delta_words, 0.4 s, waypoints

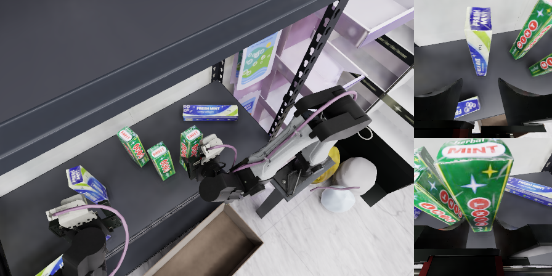R -48 699 313, -60 14 79, 80 14 58, 47. L -303 667 141, -39 32 86, 91 3 41, 77. Camera 795, 0 88 47, 100 0 0

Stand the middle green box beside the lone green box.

R left 19 up 6 away 5 tipaway 2 cw 2 close 44 L open 1
